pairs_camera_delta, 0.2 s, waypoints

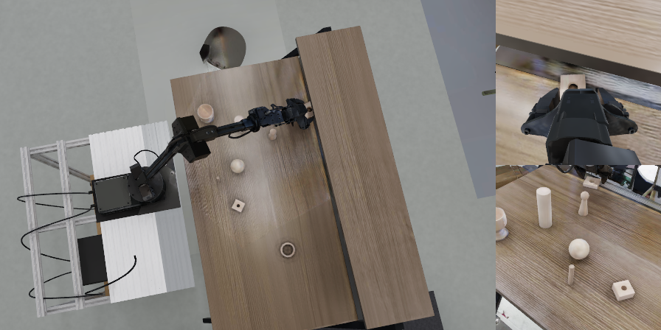R 163 -153 1325, 57 -16 80, 47 87 -16, 51. Camera 1323, -1 -18 -98

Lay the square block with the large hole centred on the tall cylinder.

position x=+1 y=-7 z=+5 rotation rx=+0.1 ry=+0.3 rz=-0.5
